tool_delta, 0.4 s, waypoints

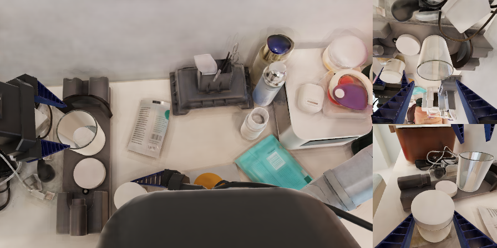R -106 693 45, -95 27 14, 15 0 99, 62. L -224 602 168, 41 91 7, -17 0 99, 76. Camera 741, 0 96 27, 100 0 0

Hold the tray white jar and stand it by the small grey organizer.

R507508497493500502484 L500500500500500500501
